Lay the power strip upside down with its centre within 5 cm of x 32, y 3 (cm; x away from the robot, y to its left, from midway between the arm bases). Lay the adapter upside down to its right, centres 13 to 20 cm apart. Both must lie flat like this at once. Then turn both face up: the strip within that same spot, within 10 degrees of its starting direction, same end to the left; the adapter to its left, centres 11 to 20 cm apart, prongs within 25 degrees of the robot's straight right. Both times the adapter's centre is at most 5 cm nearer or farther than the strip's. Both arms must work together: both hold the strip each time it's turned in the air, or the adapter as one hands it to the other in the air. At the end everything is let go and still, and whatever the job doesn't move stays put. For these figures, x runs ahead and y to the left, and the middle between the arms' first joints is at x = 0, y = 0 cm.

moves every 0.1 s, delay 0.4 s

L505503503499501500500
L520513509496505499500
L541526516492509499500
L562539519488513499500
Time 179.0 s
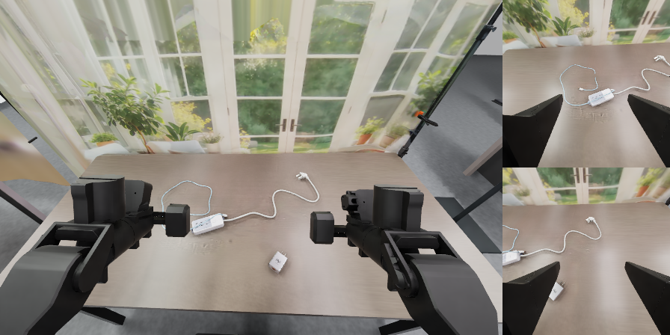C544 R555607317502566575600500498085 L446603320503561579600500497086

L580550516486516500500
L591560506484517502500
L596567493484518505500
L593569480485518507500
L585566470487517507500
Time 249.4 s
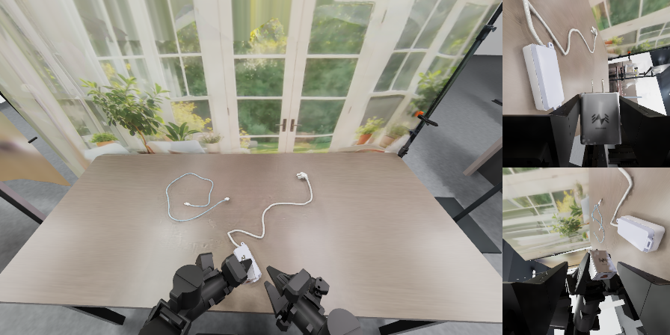C544 R511639294434513574496598479064 L497646303569537562546411502039

R499501502503500495500 L489507501507509518490
R498503504505500490500 L489507501506509518490
R496505505507500486500 L490506502506510518490
R495506506508500483500 L490507502505511518490
R495508506509500481500 L489507502505512517490
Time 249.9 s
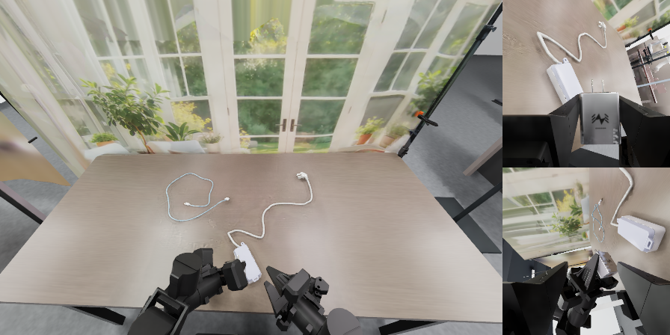C544 R510640294433514573499598480064 L491650304563552558571431485039

R495508507509499481500 L489506502505512516490
R496508507509499481500 L489507502505513516490
R496509507508499481500 L489508501504514516490
R494509506508498481500 L489508501503514516490
R496509507508498481500 L489507501503515515490
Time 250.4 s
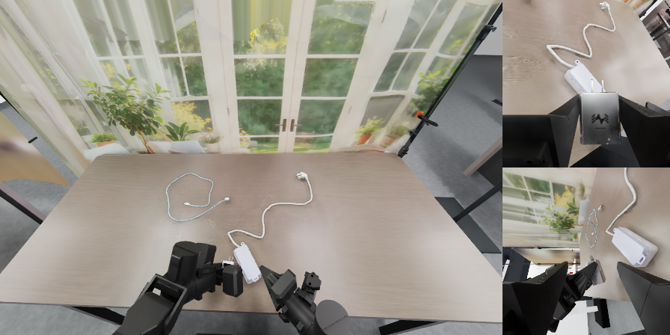C544 R508643297438522575528596495064 L486653305556565552583456465039

R496510506508498481500 L489507501503516514490
R496511506508498480508 L488508502503516513490
R496511506507497480508 L489508502502517513490
R496511506507497481506 L488507502502517512490
R496511506507497481500 L488506502502518511490
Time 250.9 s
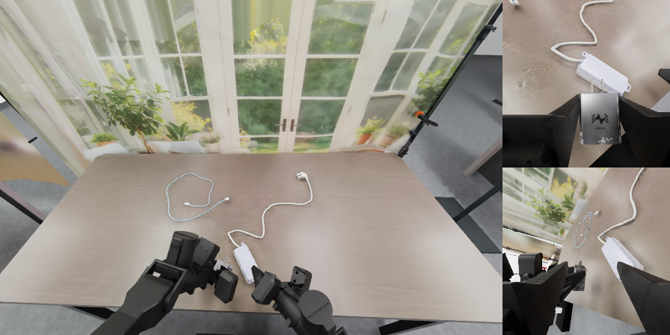C544 R506647300443532576558581510064 L480657305549576542580480443039

R494511505507496481500 L488508501501518511490
R496511506507496480500 L489508502501519510490
R496512506507495480500 L489508501500520508490
R497513506506496481500 L488507502500520507490
R498508504503497489500 L493504501501512504490
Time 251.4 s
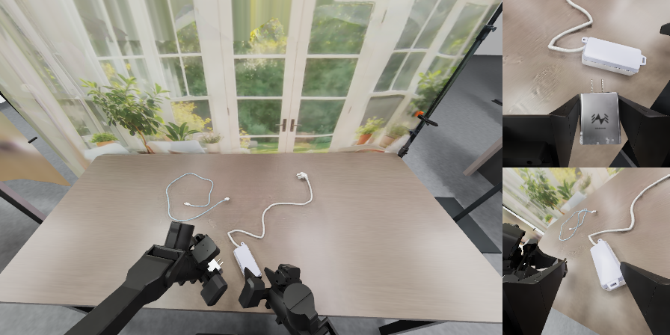C544 R504652302449539576578558522072 L474660306544584531564495423039

R497506503503497490500 L493505500500511504490
R497509504504497487500 L493506500500513504490
R497508503504497487500 L493504501500513503490
R498507503504497489500 L493504501500512502490
R498508503503497490500 L493504502500512502490
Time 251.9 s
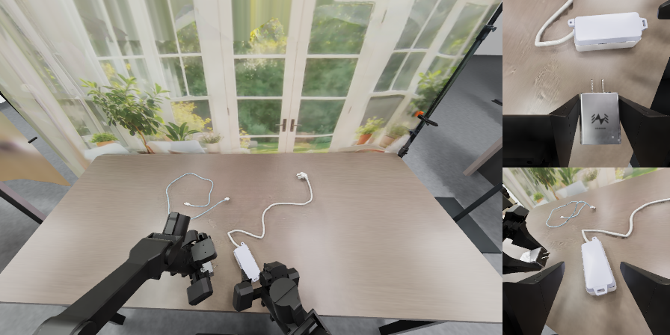C544 R502657305455546576589531533072 L469664307541589518539501408039

R498508503502497491500 L494505501500512502490
R499506502502498492500 L495504500500510502490
R499504502502499494500 L496503501500508501490
R499503501501499496500 L496504501500507500490
R499503501501499497500 L496504501500507500490
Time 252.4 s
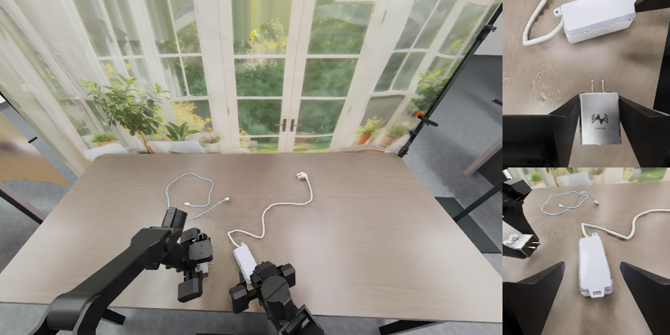C544 R501661306460550577591510541072 L465666307540591508516502401039

R499502501501499497500 L496504501500507500490
R499503501501499496500 L497504501500506500490
L498502500500504500490
L499502500
L500504500500502500490
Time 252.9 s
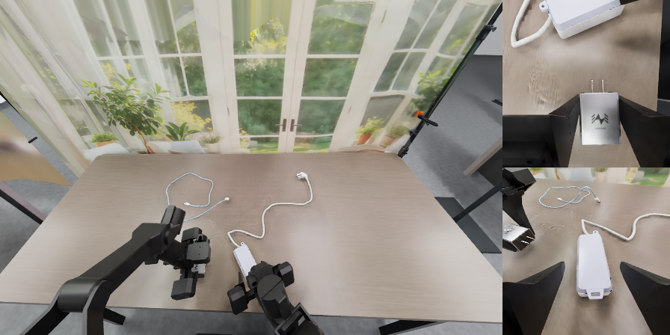C544 R501663307462551577590503543072 L463668307540592503504501400039

L499504501
L499504500500503500490
L499505500500503500490
L500505500
L500504500
